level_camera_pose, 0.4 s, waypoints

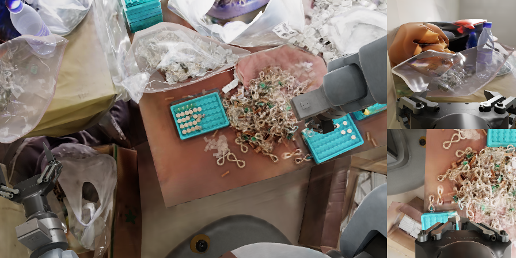R 271 1011 260, 0 100 0, -33 -1 95, 9. L -384 964 185, -42 28 86, 90 1 43, 103. Camera 1117, 0 97 24, 100 0 0
R568753315500600500467499595009 L404741296458528586590501543103

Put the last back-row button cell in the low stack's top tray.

R593760310500600501468499595000
